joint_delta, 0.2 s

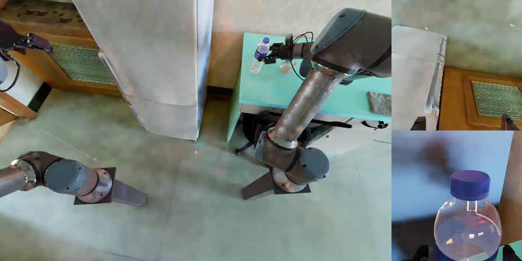R joints 59 -62 112 -142 -28 -267, 665 -419 126, 47 75 -47, 85 -53 0, 87. L joints 71 -126 111 -103 -81 -14, 381 504 431, 49 0 -87, 3 100 1, 87. Camera -159 -13 866, 44 -1 -90, -5 -100 -1

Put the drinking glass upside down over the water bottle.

R476470503573500448501 L500500500500500500501
